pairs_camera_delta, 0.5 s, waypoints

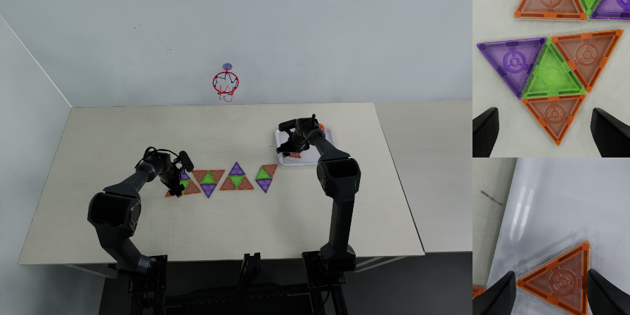R 231 -23 1152, -6 38 92, 94 -29 19, 59. L -236 95 1053, 1 38 93, 51 80 -33, 76. Camera 1024, 2 -49 -87

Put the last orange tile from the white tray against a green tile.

R: position x=-118 y=+42 z=-40 rotation rx=-2.9 ry=-28.3 rz=-45.7 grip=-6 | L: position x=-98 y=+6 z=-40 rotation rx=+2.0 ry=-15.9 rz=-43.9 grip=+1
